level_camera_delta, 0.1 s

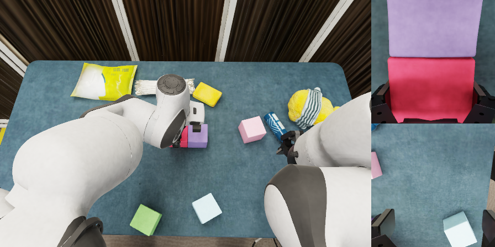R 223 548 111, 0 100 2, 2 2 -100, 85. L -39 803 303, 0 100 -1, -2 -1 -100, 68. Camera 858, -1 92 39, 100 1 0

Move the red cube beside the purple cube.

L497503500501501499517
